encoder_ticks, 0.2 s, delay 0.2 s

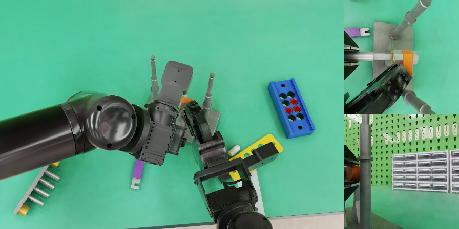R joints -19 -15 64 -79 -127 -38 19, 548 -8 100, 96 30 0, 0 0 -100, 24. L joints -74 31 -98 -91 123 34 54, 489 47 99, 39 -10 -92, -37 -93 -5, 15. Camera 150 52 831, 47 -2 -88, -5 -100 0
1830,1873,2778,1150,603,1621,2267,24,1208,2395,930,1009,3444,2435,2663,15

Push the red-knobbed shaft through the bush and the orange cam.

1830,1873,2776,1151,603,1620,2267,0,1206,2389,928,1015,3445,2436,2666,0
